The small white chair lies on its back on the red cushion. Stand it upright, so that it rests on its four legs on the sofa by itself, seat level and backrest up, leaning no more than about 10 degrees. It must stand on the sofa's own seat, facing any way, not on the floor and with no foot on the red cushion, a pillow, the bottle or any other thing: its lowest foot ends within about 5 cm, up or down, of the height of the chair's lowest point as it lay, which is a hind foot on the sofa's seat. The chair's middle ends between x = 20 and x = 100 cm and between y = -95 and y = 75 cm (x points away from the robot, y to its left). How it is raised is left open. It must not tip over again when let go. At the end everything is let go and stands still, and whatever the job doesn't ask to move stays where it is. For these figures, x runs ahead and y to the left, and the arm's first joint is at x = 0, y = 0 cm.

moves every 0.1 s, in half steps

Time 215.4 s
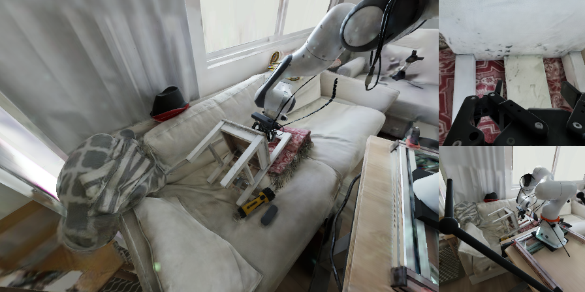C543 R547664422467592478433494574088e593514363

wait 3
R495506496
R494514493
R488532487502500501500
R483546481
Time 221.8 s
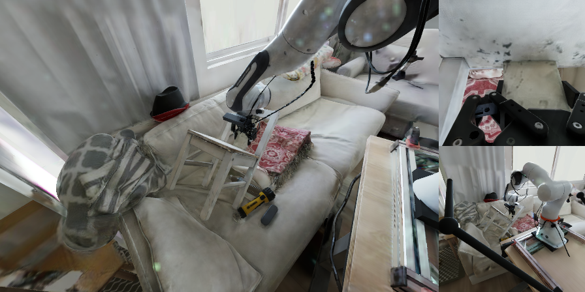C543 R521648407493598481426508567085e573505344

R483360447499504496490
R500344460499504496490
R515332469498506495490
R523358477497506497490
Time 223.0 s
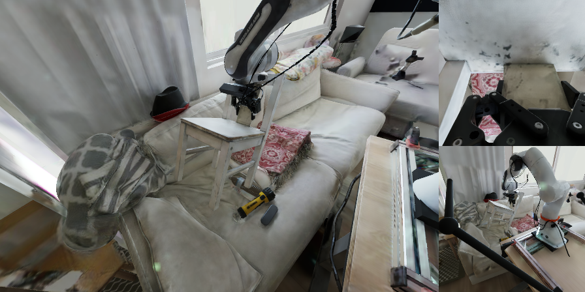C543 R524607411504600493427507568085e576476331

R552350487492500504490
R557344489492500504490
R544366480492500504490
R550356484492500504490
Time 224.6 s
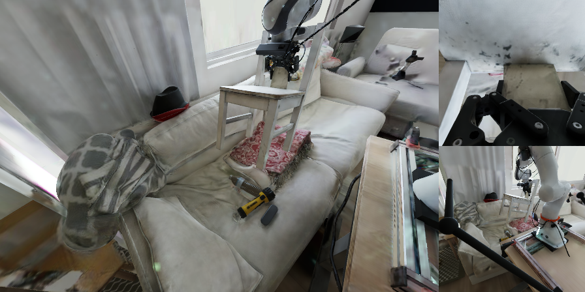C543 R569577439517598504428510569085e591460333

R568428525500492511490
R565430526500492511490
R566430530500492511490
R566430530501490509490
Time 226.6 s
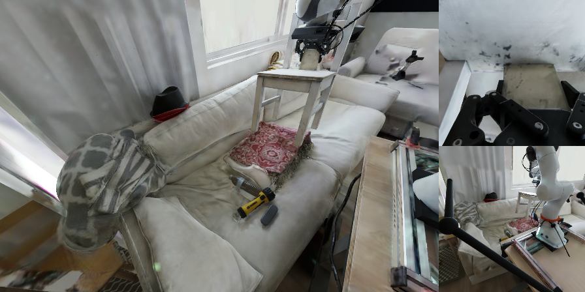C543 R610568465522597513427507568085e602461344

R509450512500494506490
R509450512500494506490
R505450508500494506490
R501452504499492508490
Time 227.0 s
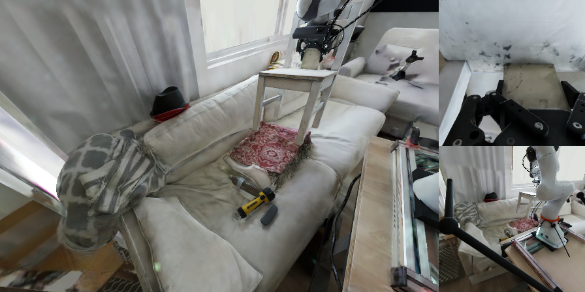C543 R612567466522597514427507568085e602462345

R497452503499492508490
R496452501499492508490
R494452500499492508490
R494452500499494508490
R494452500499494508490
R494452500499494508490
R494452500499494508490
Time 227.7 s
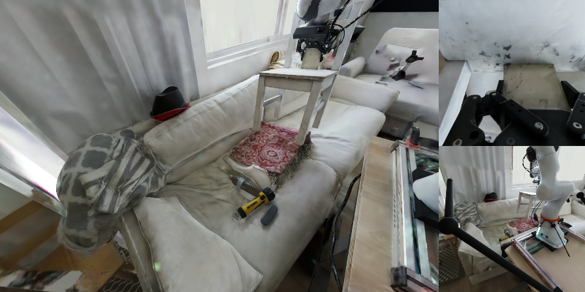C543 R612567466522596514426507567085e603461345

R494452500499494508490
R494456498499494508490
R496464492497496508490
R497476486495498507490
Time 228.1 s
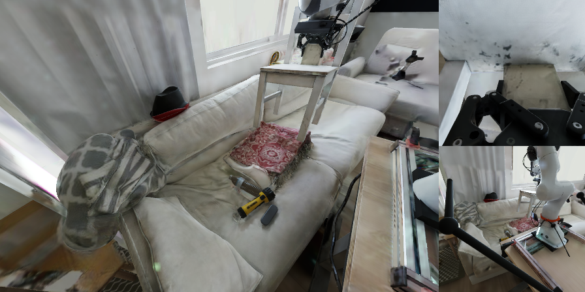C543 R612563468521597516425505566085e604460344

R495488483494500504490
R494496483494500504490
R491498484494500504490
R491498484496500505490
R491498484
R491498484
R491498484
R491498484
R491498484
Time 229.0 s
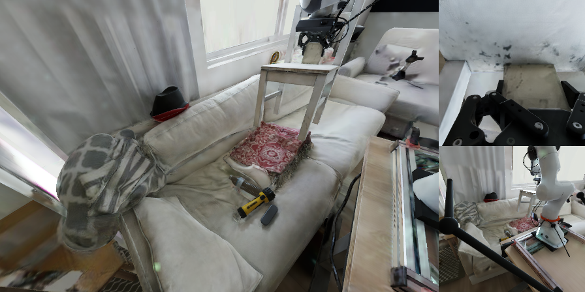C543 R612562468520597515424505565085e604460344

R492498486
R494498487
R497500490
R498502493
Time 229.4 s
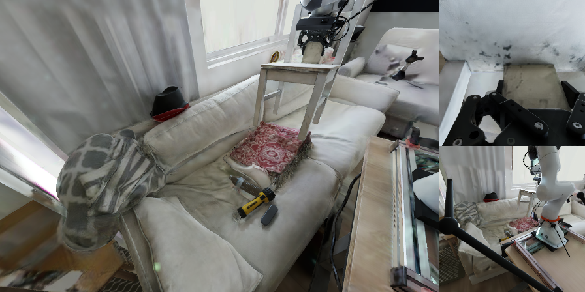C543 R611561467519597515424505565085e605459343

R499504496
R499506496
R499504497
R499504497
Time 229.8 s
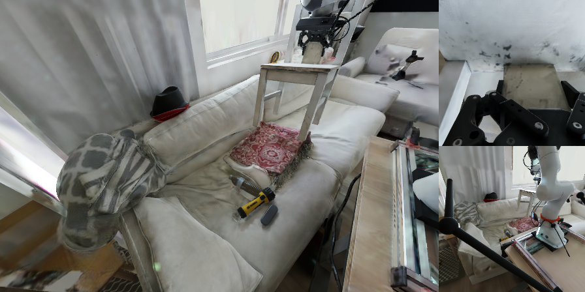C543 R611561466519597514424505565085e605459343

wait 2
R507500505500500500490
R515500512503500499490
R533498527505500498490
R549496541508500495490
R566494558512500491490
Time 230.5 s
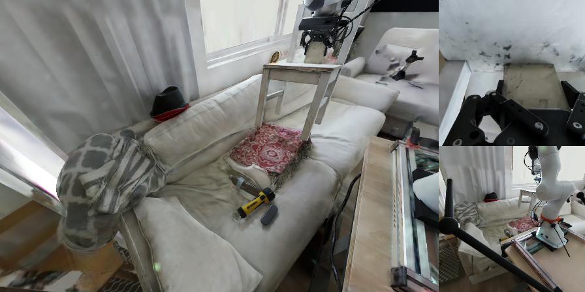C543 R614561467519597514425505565085e606459344

R577492575517498489490
R573494580517498487490
R575498585518498485490
R576500590519498483490
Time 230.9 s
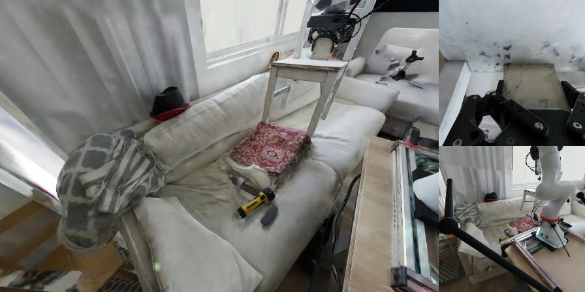C543 R626559474521596519425503566085e609460347

R578502595520498482490
R560504581514498484490
R563502583515498482490
R565500585517496483490
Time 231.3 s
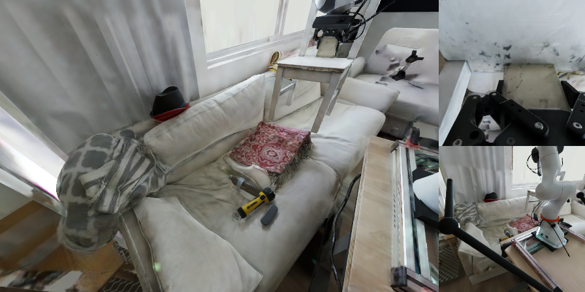C543 R636558481524594524425502567085e611463351

R573498593520496482490
R560500581517496483490
R563502583517496483490
R566502586517496483490
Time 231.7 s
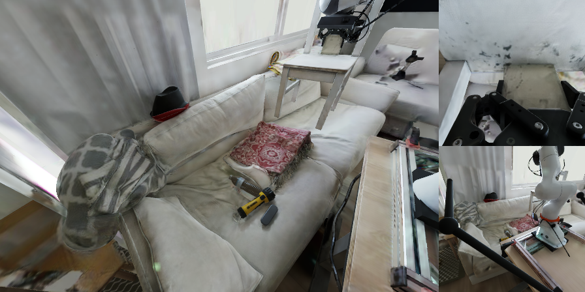C543 R645557488528592529426501567085e613467355

R573500593518496481490
R557502583514496484490
R560504586516496485490
R561504589517494483490
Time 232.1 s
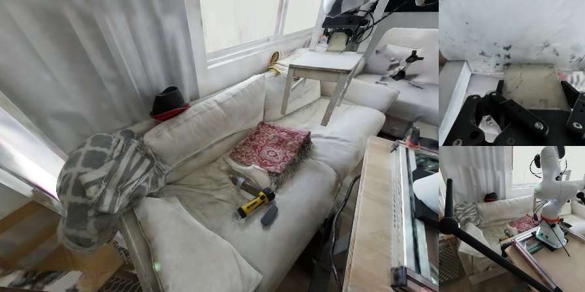C543 R655556496532589533426502567085e616471359

R567504595519494483490
R553508583516494485490
R551528582516494485490
R549546582516494485490
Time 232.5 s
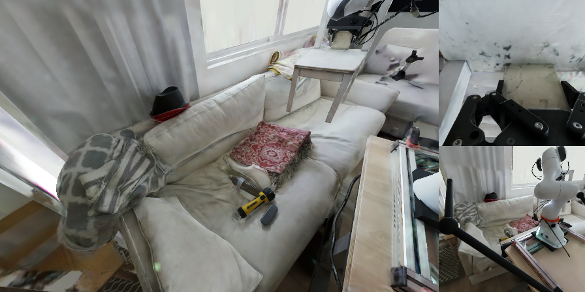C543 R665556502536586537426501568085e619477363

R547558581518494485490
R531580567515494488490
R516598550512494490490
R499610538510494491490
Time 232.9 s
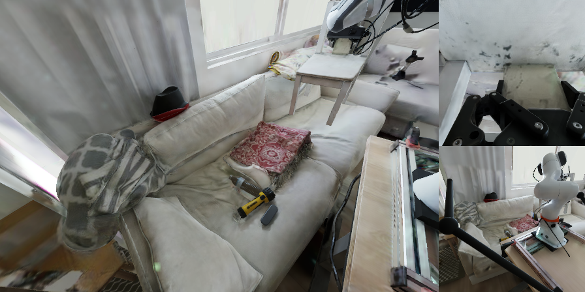C543 R671565507538583540426501567085e622485368

R488588532509494493490
R486586527508496495490
R487586525510496495490
R490594522510498495490
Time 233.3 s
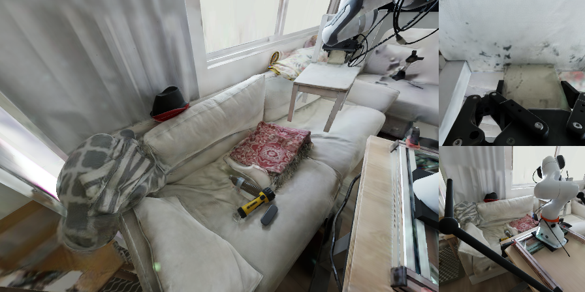C543 R670577507538583540425502566085e621491370

R494580521510498495490
R496588518508498495490
R496594518508498495490
R496602518510498495490
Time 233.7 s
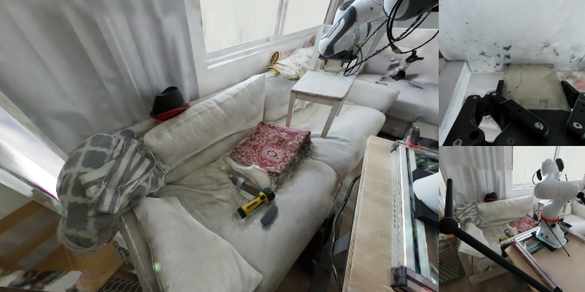C543 R669588505538584540425502566085e621496371

R495586519510496495490
R495592519510496495490
R496596518510496495490
R496594518510498497490
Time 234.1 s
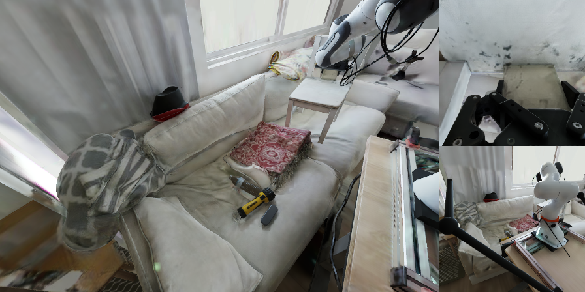C543 R668600504538583540425502566085e621503373

R496596518510498497490
R496590518508498496490
R496578518510496497490
R497570520510496497490
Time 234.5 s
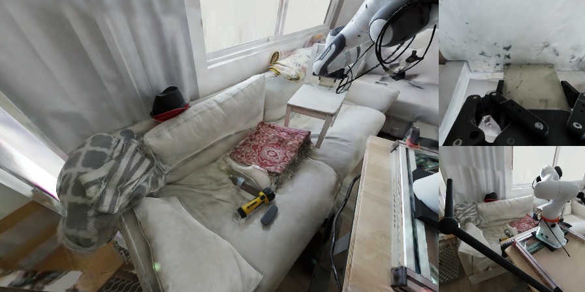C543 R668610504538584540426502567085e622509374

R496562518510496497490
R496556516508496496490
R496552516508496496490
R494546515508496496490
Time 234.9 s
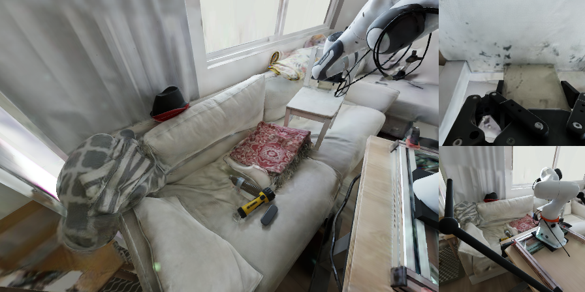C543 R668614504538583540425502567085e622513374

R495546513508496496490
R496546511508496496490
R496546511508496496490
R498544510508498496490
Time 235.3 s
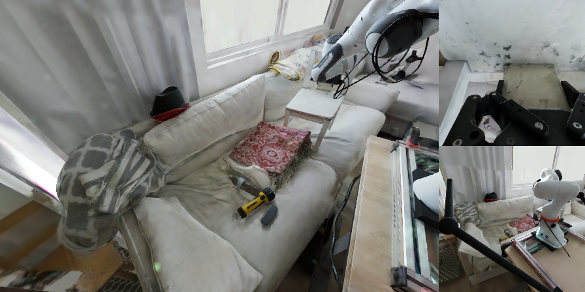C543 R668616505538583540425502566085e623516374

R498540510508498496490
R498534510508496496490
R498530510508496496490
R497530509508496496490
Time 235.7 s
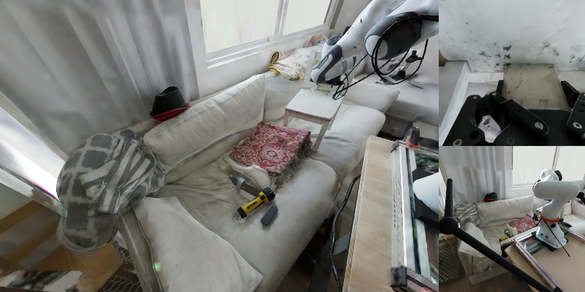C543 R667617505538583540425502567085e623517374

R499530508508496496490
R499530508508496496490
R499530508508496496490
R499530508508496496490
R499530508508496496490
R499530508508496496490
R498528506505498498490
R495526502
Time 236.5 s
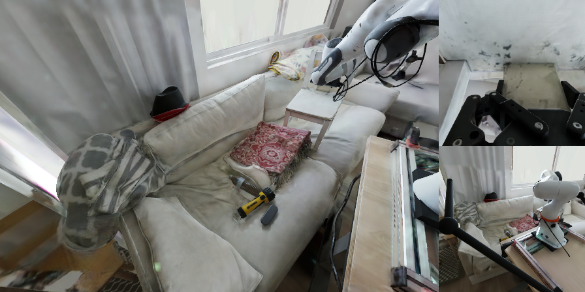C543 R668618507538581544424501565085e624519374

R492522497
R488520493
R488518491
R489518490
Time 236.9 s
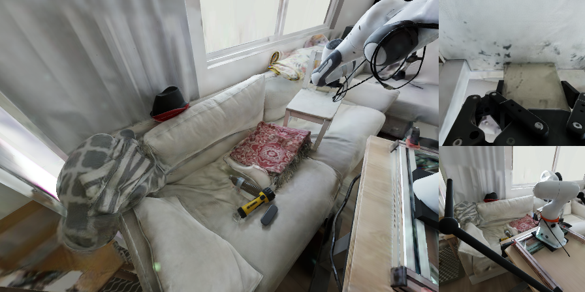C543 R669619507538581545424500565085e625521374

R489516490
R490516488
R490516488
R490516488
R490516488
R490516488
R490516488
R491514490
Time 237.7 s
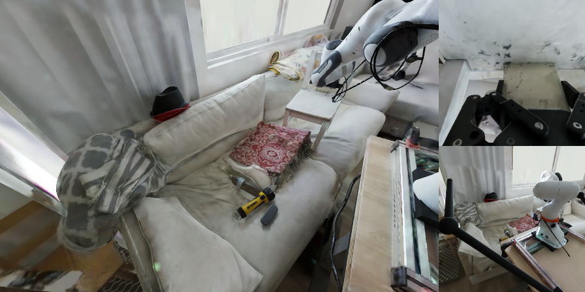C543 R668620507538581545425500566085e624521374

R491512490
R493512491
R493512491
R493512491
R493512491
R493512491
R493512491
R493512491
R493512491
R493512489
R493512489
R495512490
R496512494499500497490
R497512497501500496490
R500512506506498489490
R501512515511498487490
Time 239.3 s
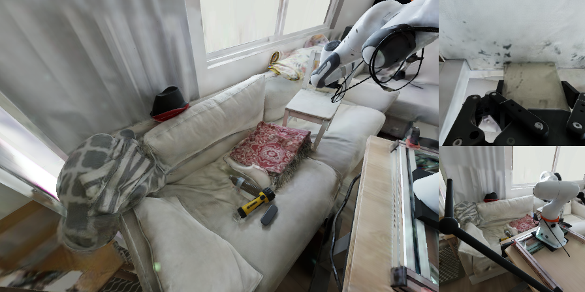C543 R668619507540580545425500566085e623522374

R504514525515496482490
R506516530518494479490
R508518531521494478490
R508518531521494478490
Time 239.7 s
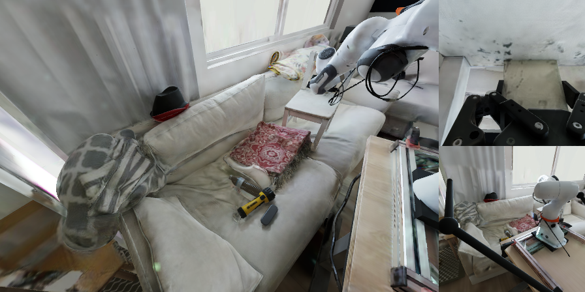C543 R669621510548572551425503567085e622530373

R507516526520492482490
R506516525516492485490e528552493
R504514525516492485490e534546493
R504510523514492486490
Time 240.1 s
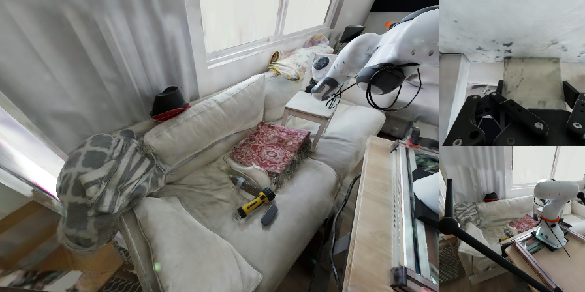C543 R670623512553563556425503566085e623537371

R505510521512492490490
R504510518510492491490
R503506516507494492490
R502504513504494495490
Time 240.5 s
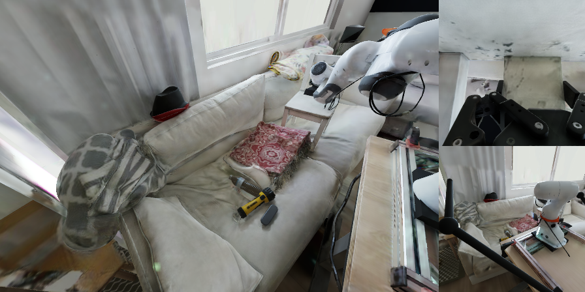C543 R670624514555558560425504566085e625541371

R503504510503494497490
R504504508
R504504506
R504504506
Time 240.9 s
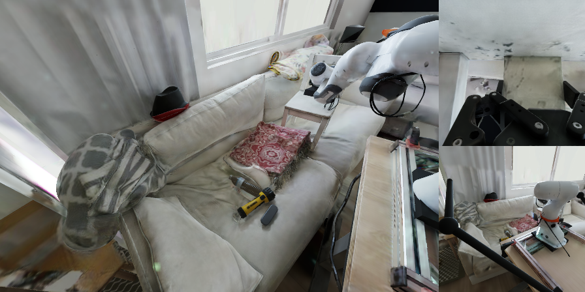C543 R670624514555558560424504565085e626542371

R504504506
R504504506
R504504506
R504504506
R504504506
R505504504
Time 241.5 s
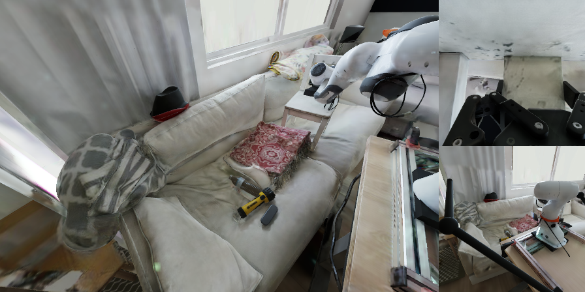C543 R670624515555557561424504565085e626542371

R506504502
R506504502
R506504502
R506504502500498500514
R506504502
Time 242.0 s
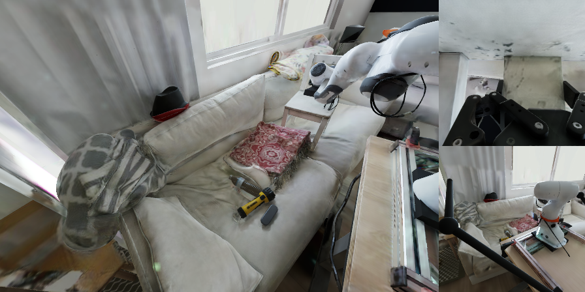C543 R670624515555557561424504565087e626542370

R506504502
R508502501
R520500499
R527498497
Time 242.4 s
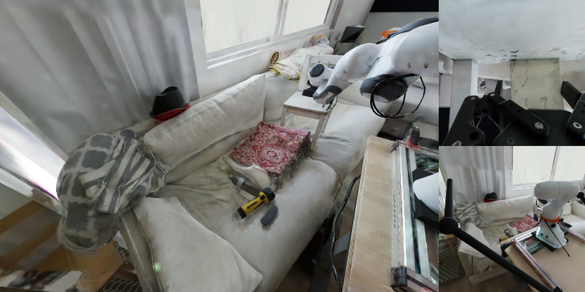C543 R667624515554557562423503564088e627542370

R527498497
R527498497
R527498497
R527498497
R521494490
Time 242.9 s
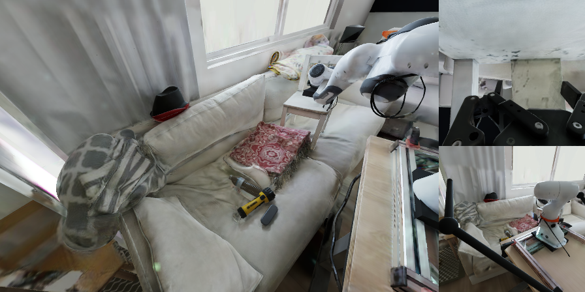C543 R668625515554557562423504564088e626542370

R511492483
R487486465
R468478448
R447458423
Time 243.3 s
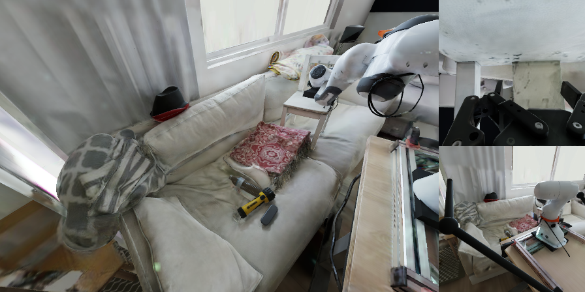C543 R666625513553557563422503562088e621540370

R435440404e331386474
R431418385496506499500e321368460
R430404370496508501500
R435400363495508502500
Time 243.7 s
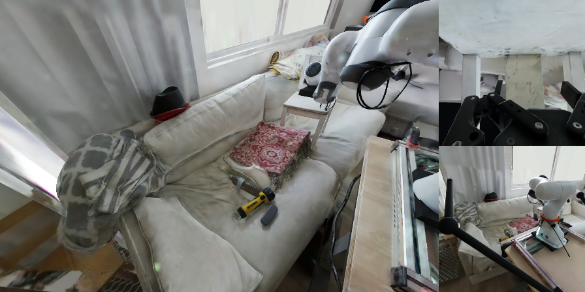C543 R654615504553555564422503562088e600528366

R438404360494508504500
R452414369494506504500
R462424382495506502500
R480440403495504502500
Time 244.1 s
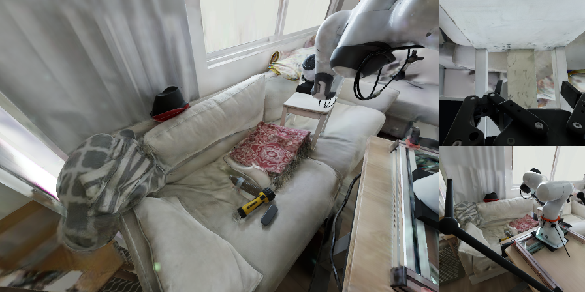C543 R643604491554555563422504563088e585516357

R490454422495504502500
R502468443497504503500
R509476459
R509480469
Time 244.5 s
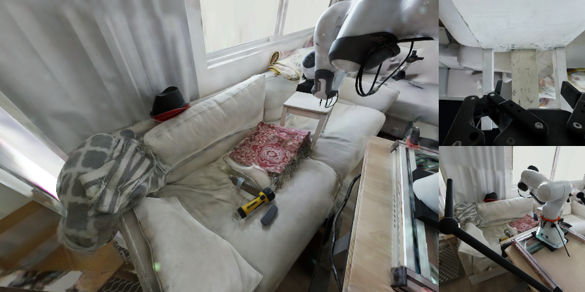C543 R642601486555556562423504564088e580511353

R509482476
R508482477
R506482479
R506482479
R506482479
